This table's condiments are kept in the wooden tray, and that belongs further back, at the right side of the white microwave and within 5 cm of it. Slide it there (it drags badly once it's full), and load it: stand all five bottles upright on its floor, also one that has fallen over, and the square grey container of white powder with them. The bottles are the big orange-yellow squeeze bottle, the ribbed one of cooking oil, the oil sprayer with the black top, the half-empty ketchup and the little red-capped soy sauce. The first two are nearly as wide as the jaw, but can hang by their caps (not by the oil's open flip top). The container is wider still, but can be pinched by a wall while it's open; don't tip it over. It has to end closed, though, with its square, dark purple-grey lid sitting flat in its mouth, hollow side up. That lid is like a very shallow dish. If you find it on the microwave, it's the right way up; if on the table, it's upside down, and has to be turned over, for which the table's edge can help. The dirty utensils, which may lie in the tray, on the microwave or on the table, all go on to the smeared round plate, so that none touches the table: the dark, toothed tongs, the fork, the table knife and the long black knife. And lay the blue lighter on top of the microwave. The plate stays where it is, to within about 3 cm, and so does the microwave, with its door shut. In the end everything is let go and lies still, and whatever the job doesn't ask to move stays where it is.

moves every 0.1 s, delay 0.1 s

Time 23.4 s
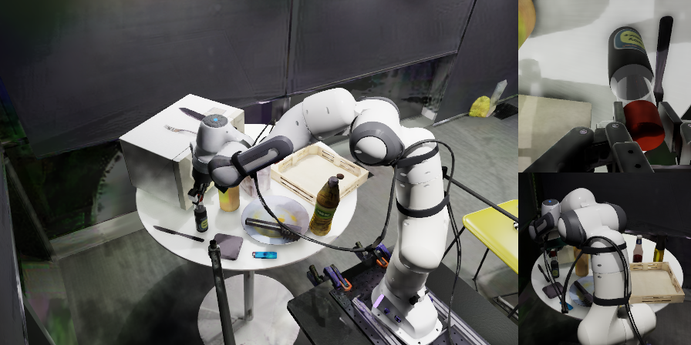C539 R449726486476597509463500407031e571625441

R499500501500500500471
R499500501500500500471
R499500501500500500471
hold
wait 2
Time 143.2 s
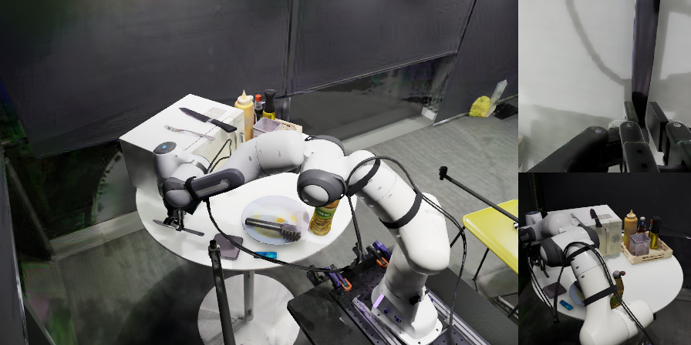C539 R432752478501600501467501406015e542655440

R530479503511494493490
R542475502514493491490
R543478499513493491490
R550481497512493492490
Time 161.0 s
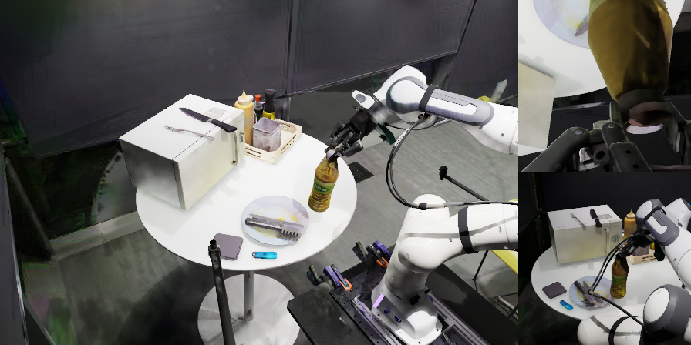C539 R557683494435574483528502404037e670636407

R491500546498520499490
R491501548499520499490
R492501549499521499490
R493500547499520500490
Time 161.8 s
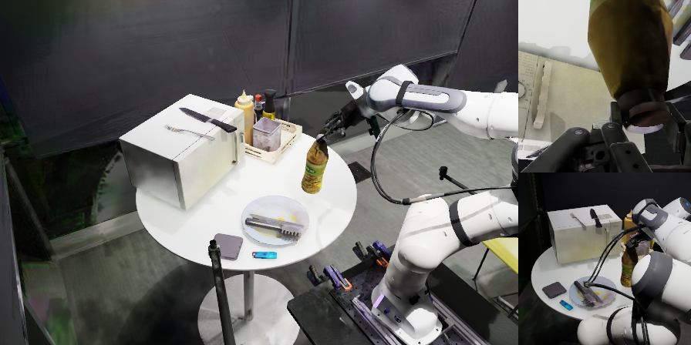C539 R552684521433574507490501400037e658625413

R494499551499521499490
R494498547499520499490
R493498549499520499490
R492497550500521499490
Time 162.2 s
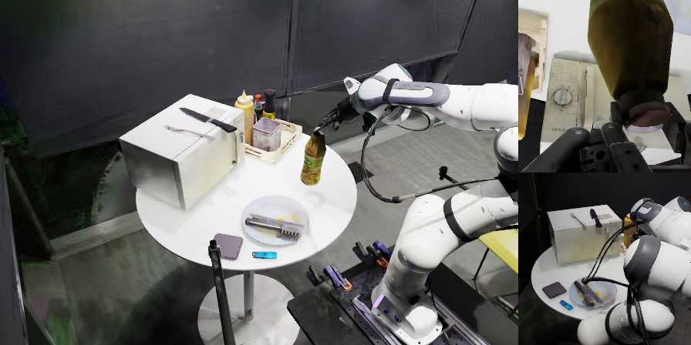C539 R552685534435574519472500404037e650619417

R493497548500520500490
R493497550500520500490
R493497552500521500490
R493496549500520500490
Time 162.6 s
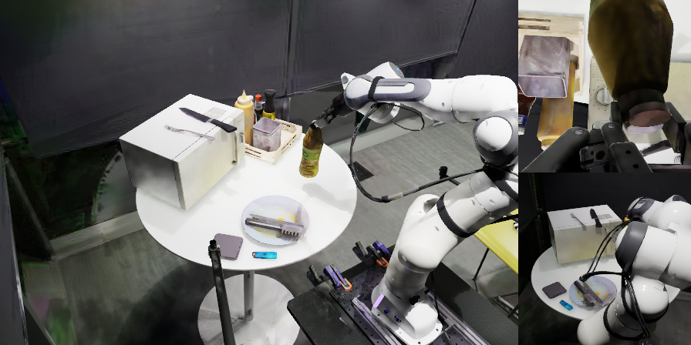C539 R551686547440574531454500411037e640615422

R493496551500520499490
R493496553500520499490
R494496553500520500490
R495496556501520500490
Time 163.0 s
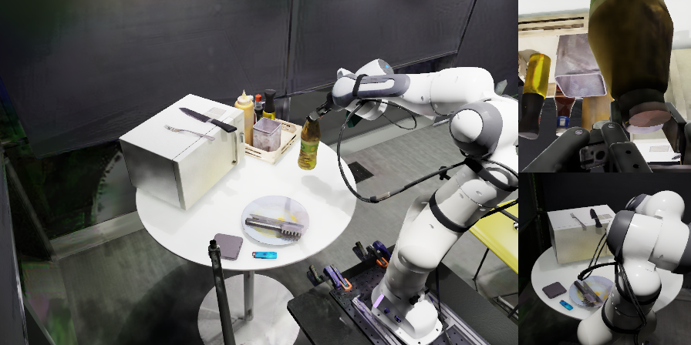C539 R550685559447574541439499421037e629612428

R496496557501521500490
R496496558501521499490
R496496559501520499490
R497496561501520499490
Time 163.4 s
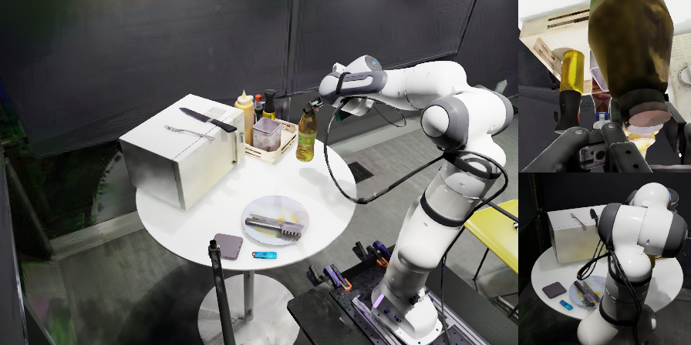C539 R548685573455575549425499434037e617612435

R498496562501520499490
R500497551501516500490
R499497551502515499490
R498496553502514500490
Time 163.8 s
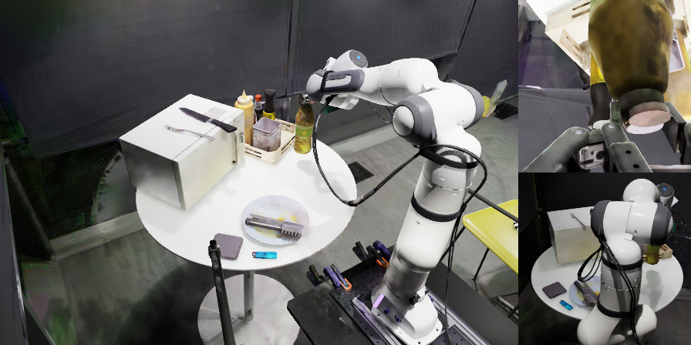C539 R547684587464575555416499446037e604614442

R498494557501515500490
R499495549501512500490
R496497549500510499490
R494497551500509500490
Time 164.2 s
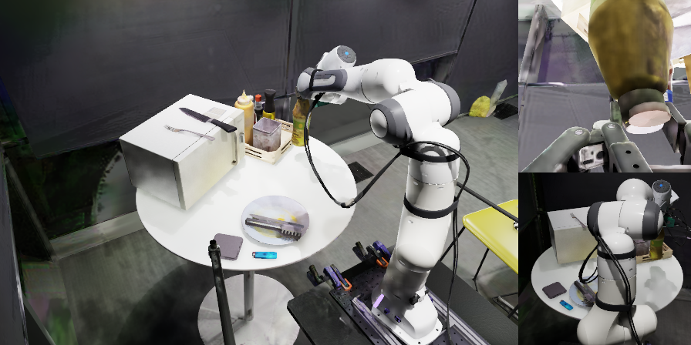C539 R545683599471574560410500456036e594618449

R492496555500508500490
R495497547500507500490
R491498547500504500490
R487498548500501500490
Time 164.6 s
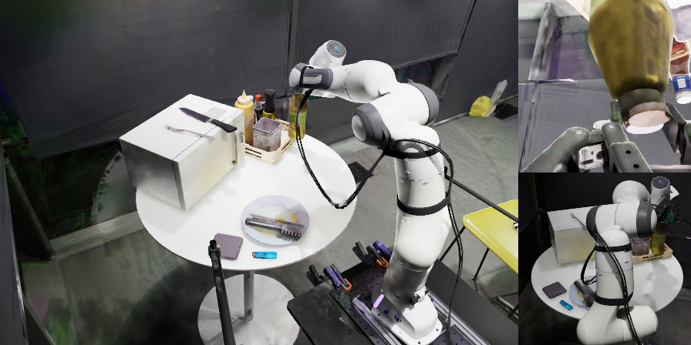C539 R541682610474574562408500461036e586624457

R484497551499499500490
R489497544
R489500540500495500490
R489503535501493500490
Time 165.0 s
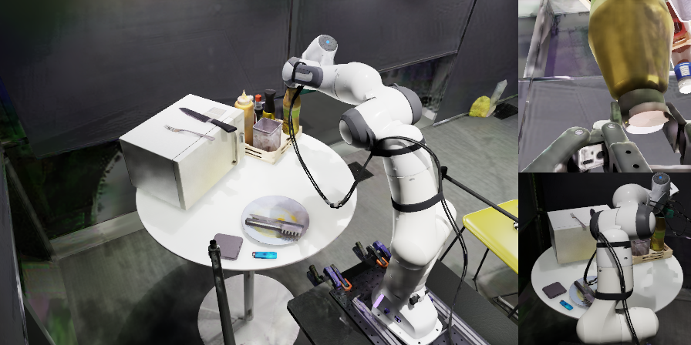C539 R535682619473575561408500460036e581631465

R489504531500492500490
R492504528500492500490
R495503525500493500490
R497502522501494500490
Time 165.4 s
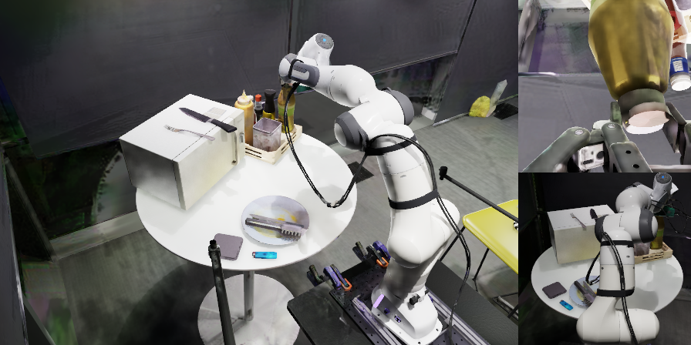C539 R530683625468575558412500453036e580638472

R499501520501495500490
R500501518501496500490
R501501517500496500490
R501502516500496501490
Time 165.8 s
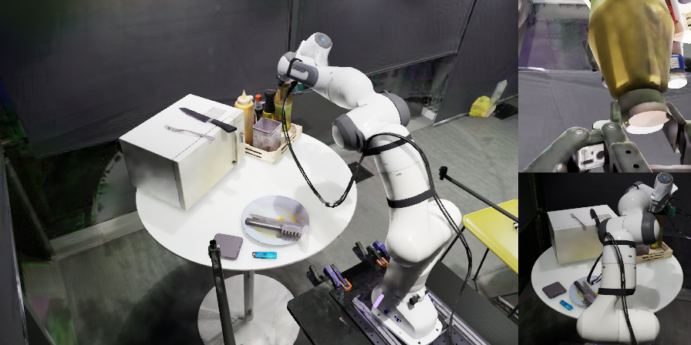C539 R527684628466575557415501448036e580642476

R502502516500496501490
R505501514
R508501512
R509500510
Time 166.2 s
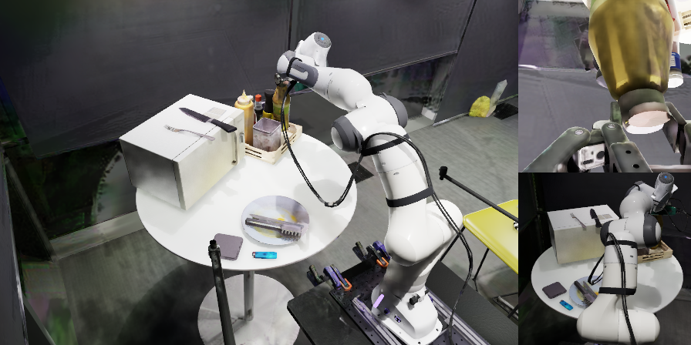C539 R525685630464574556417501445036e580645479

R509499508
R509499507
R509500507
R509500507
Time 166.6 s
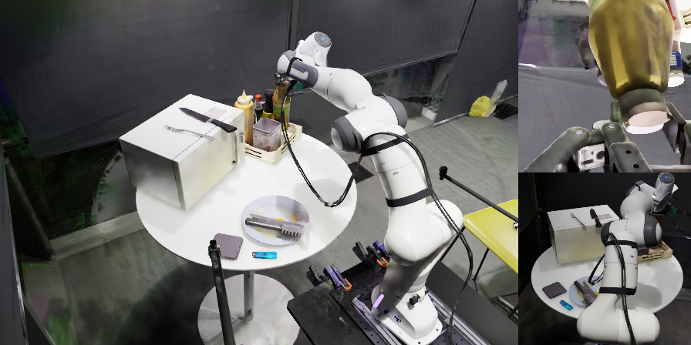C539 R525684631463574556417500445036e580646480

R506501505
R502501503
hold
R497500499
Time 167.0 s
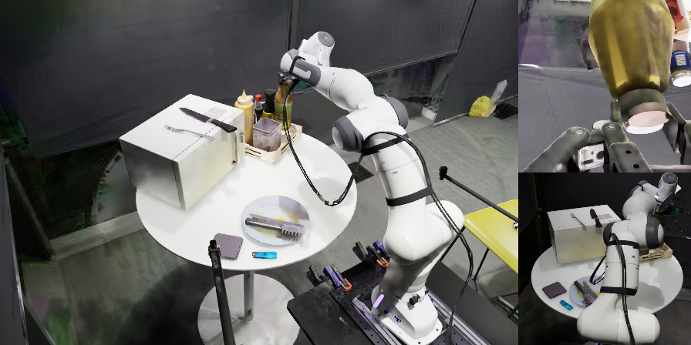C539 R528685633463574556417500445036e581647481

R498499498
hold
hold
hold
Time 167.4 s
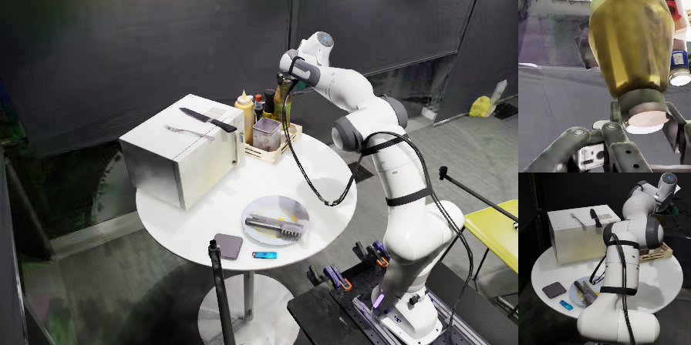C539 R527685633463574556417500444036e581647482

hold
R500507501
R498514503
R498523503
R498530504
R498524504
R500522504
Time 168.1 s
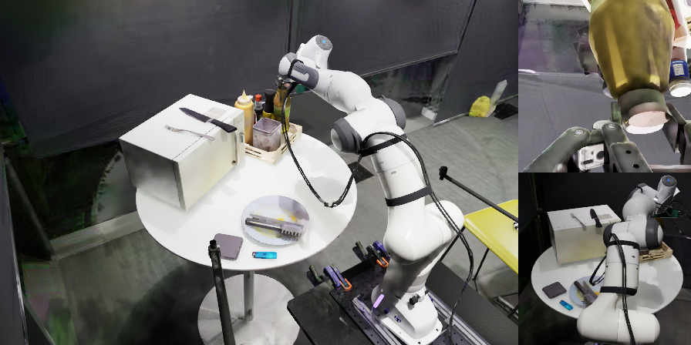C539 R526690633463575554417499444036e581649482

R501519503
R502517502
R503513501
R503512501
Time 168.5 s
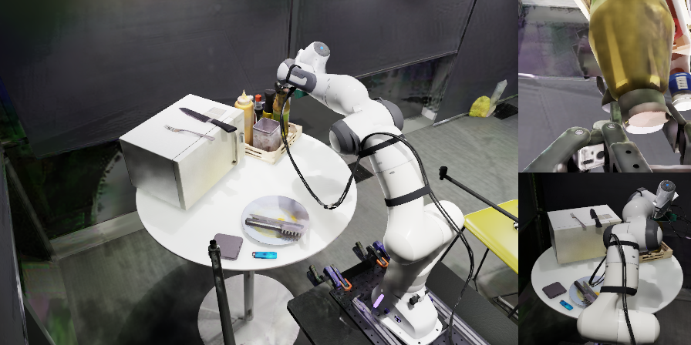C539 R525696633463575554417499444036e580651483

R503511501
R503511501
R503512501
R503512501
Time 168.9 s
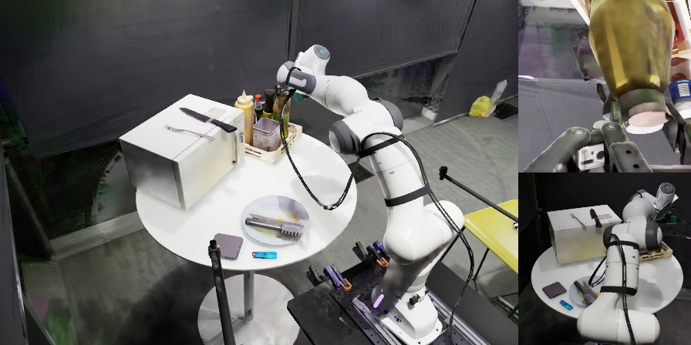C539 R525699634463575554417499444036e580651483

R502511501
R502508501
R502505501
R502503500
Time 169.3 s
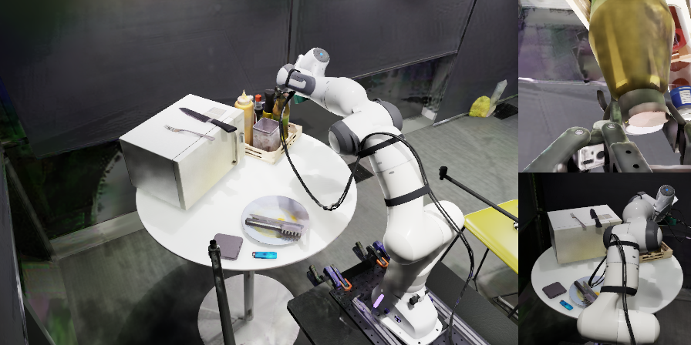C539 R525701634463575554417499444036e580651484

R503502500
R502502500
R502502498
R502502497
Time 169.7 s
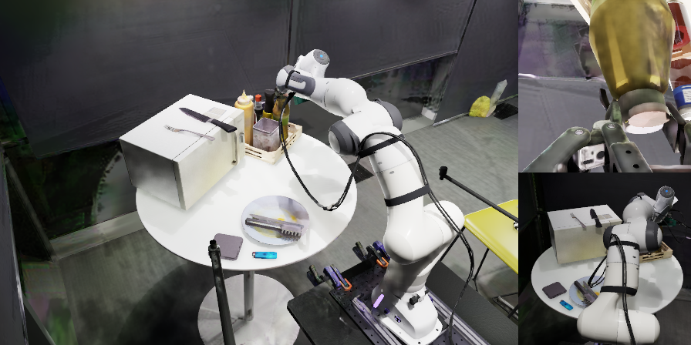C539 R525701634463574556417500445036e580651484

R502502497
R502502497
R502502497
R501502498
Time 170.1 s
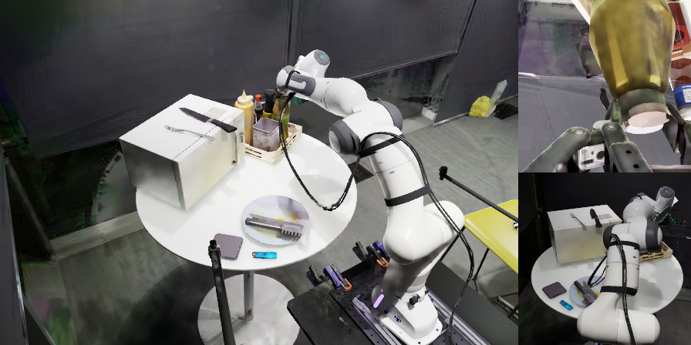C539 R526701634463574556417500445036e580651483

R501502498
R500502499
R500502499
hold
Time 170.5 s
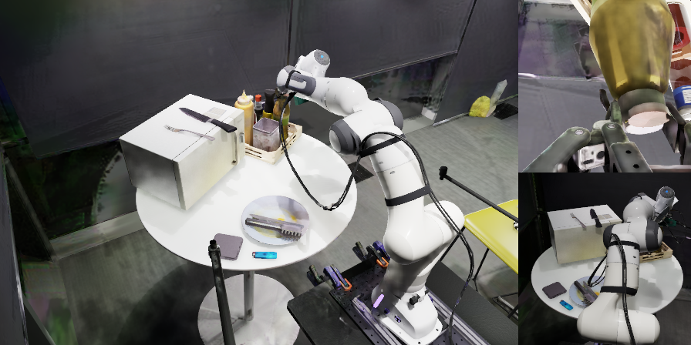C539 R526702634463574556417500445036e580651483

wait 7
R500501499499500500526
R500501499499500500526
R500501499499500500526
R500501499499500500519
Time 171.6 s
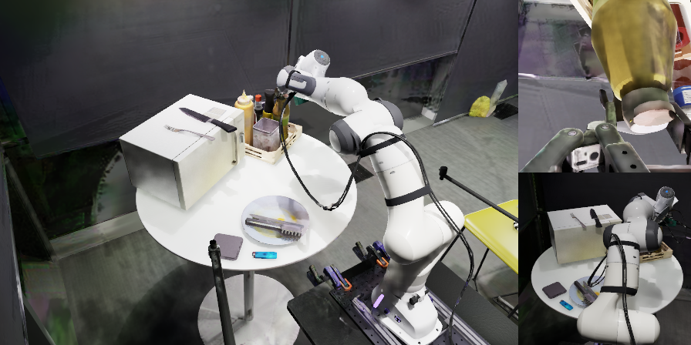C539 R526702634463574556417500445048e580651483

R500501500499501500509
hold
hold
hold
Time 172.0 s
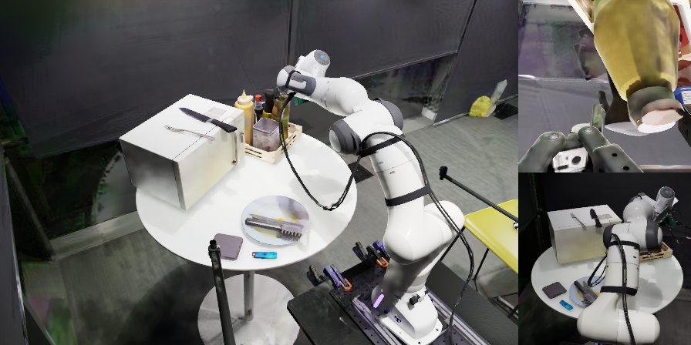C539 R526702634463574556417500445062e580651483

hold
hold
hold
hold
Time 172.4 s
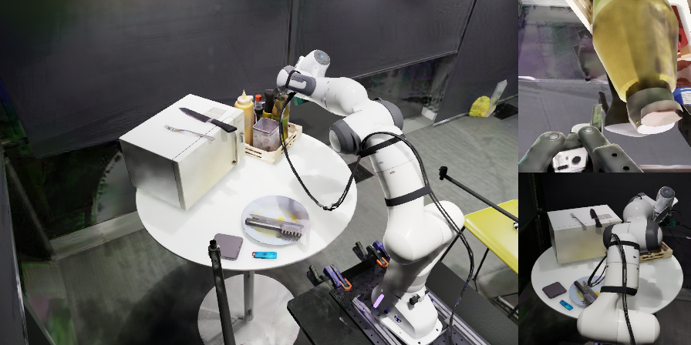C539 R526702634463574555416499445062e580650483

R504491496
R507483491
R512469483501500499474
R516459474500500499474
R515459473499499499476
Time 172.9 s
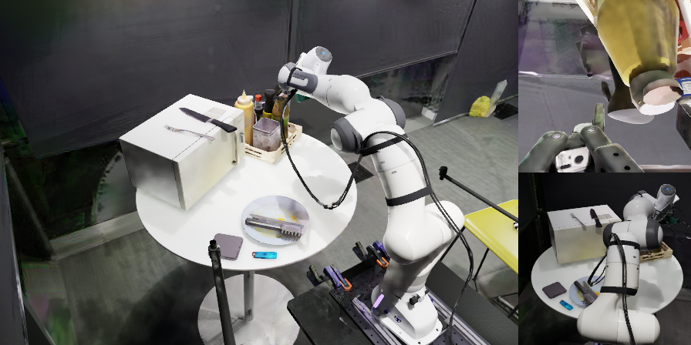C539 R528696633463574557416500445055e581647481

R512463473499499499487
R508479479
R504494486
R502504491
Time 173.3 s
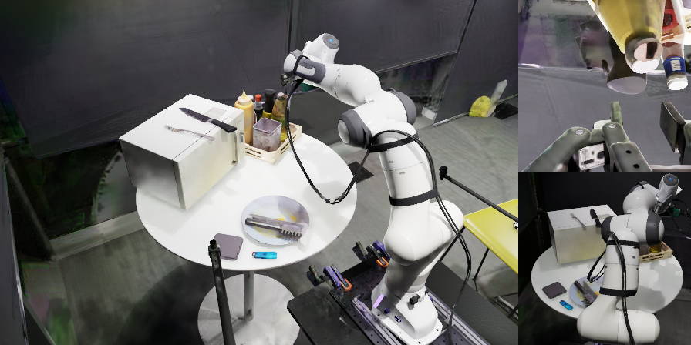C539 R531684628462573556417500444036e584639476

R500508494
R500507496
R500504497
R500501498
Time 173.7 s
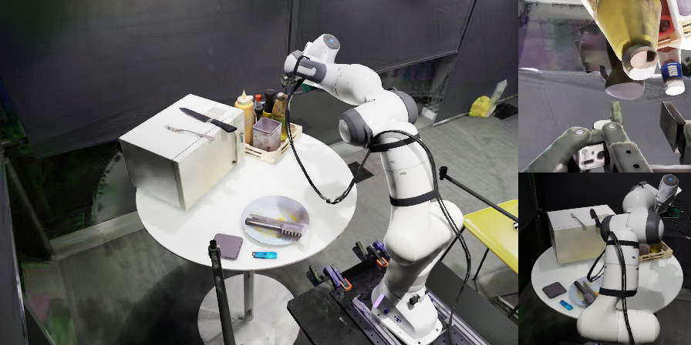C539 R531685626463575555417499444036e584638475

hold
R500498500
R501498501
hold
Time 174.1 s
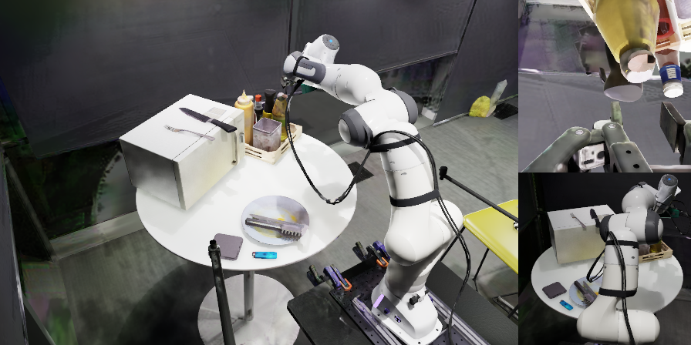C539 R531685625463575555417500444036e584637474

hold
hold
R476501489499496500500e496500497
R417502456498486500500e488496488
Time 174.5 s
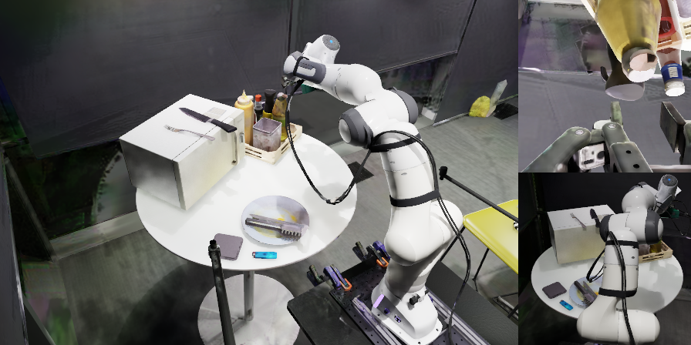C539 R531685626463574556417500445036e583637474

R343500403496473500500e479490475
R361499412496476500500e482490477
R411497437497485501500e490492484
R397492408497479500500e490488478
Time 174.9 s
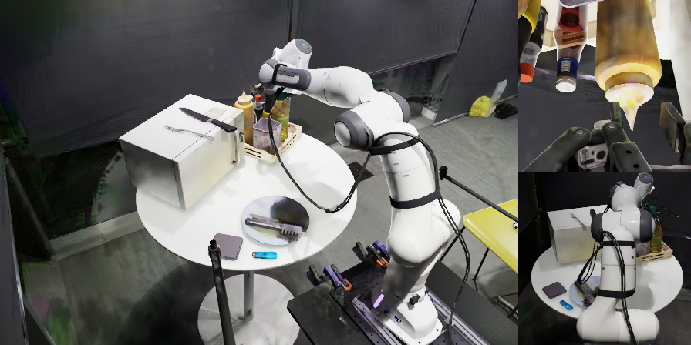C539 R493685604453575546430500428036e578636468

R370487363498470499500e490484470
R388488378498474499500e492486474
R429490415498483499500e495490481
R441489413500483498500e497490481
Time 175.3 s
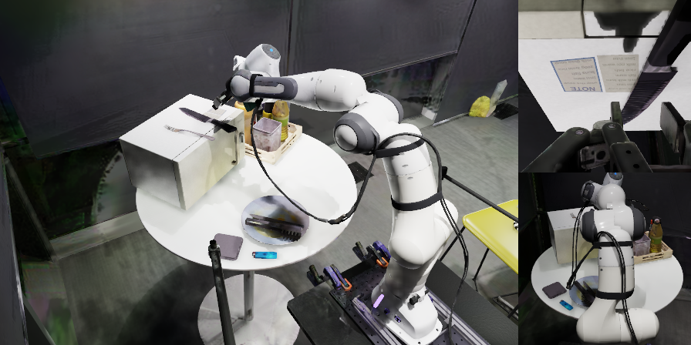C539 R457682570443576532451499413036e573633461

R456491427500485498500e500491486
R467493443499488499500e501493490
R484496467499494499500
R501499493
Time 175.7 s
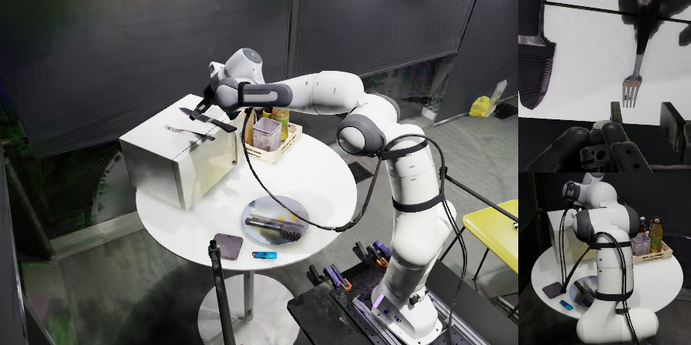C539 R441679547439576524464501407036e572630456

R508500505
R508500507
R507500507
R506500505
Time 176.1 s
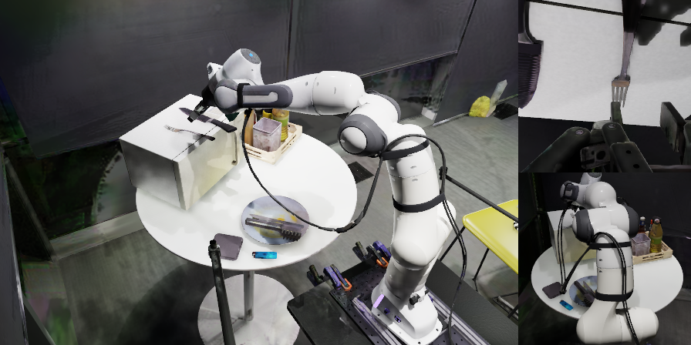C539 R441679546440576524465501406036e572630455

R503500502
hold
R499499498
R498499498
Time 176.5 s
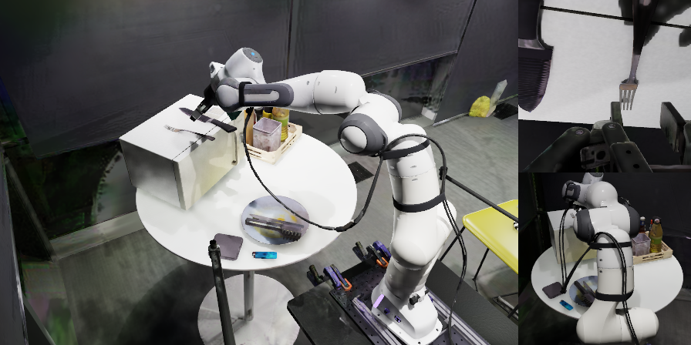C539 R443679547440577523464501407036e573630455

R498499499
hold
hold
hold
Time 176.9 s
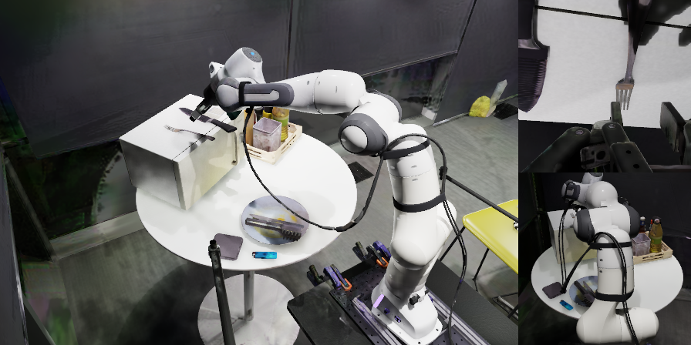C539 R443679547440577523465500406036e573630456

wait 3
R493506502
R488513504
R481522506
R476528509
R472531512
R471528513
